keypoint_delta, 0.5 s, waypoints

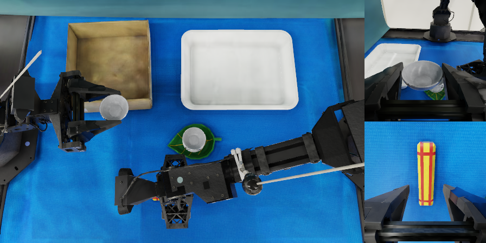R -10 770 50, 1 100 -1, -3 1 100, 46. L -130 587 201, 100 0 9, 9 0 -100, 53. Camera 798, 0 96 28, 100 0 0

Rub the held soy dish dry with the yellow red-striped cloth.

R499511500499501505499501496 L500500500497499541504500460
